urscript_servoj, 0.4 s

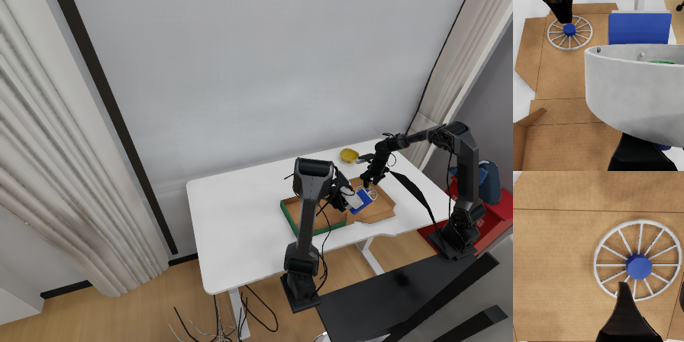R joints 11 118 -68 1 42 9, 348 -213 67, -1 0 -100, 7 -100 0, 44. L joints -30 105 -43 93 -38 -45, 239 10 144, 1 -75 -66, -100 -3 2, 34. Camera -323 530 961, 70 -20 -69, -28 -96 -1
servoj([0.1967, 2.0658, -1.1810, 0.0160, 0.7383, 0.1561]) # right
rq_move(143) # right
servoj([-0.5197, 1.8388, -0.7589, 1.6219, -0.6654, -0.7904]) # left
rq_move(169) # left

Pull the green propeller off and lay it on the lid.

servoj([0.2289, 1.8781, -1.2904, 0.3107, 0.9960, 0.0496]) # right
rq_move(142) # right
rq_move(204) # left
